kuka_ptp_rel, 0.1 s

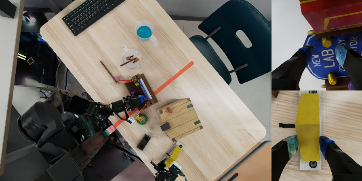R joints -27 33 11 80 26 23 -22, 203 -304 48, 56 11 -82, 18 -98 0, 32. L joints -10 -16 70 55 80 37 44, 299 20 103, 95 -31 -4, 2 18 -98, 37. Camera 251 21 1074, 4 5 -100, 78 -62 0

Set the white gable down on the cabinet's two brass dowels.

R: PTP_REL {A1 -1.60, A2 0.54, A3 1.45, A4 3.55, A5 1.67, A6 -0.58, A7 -2.95}
R: GRIP(0.0)
L: PTP_REL {A1 1.45, A2 -1.21, A3 0.30, A4 1.83, A5 1.17, A6 -0.16, A7 1.32}
L: GRIP(37.7)
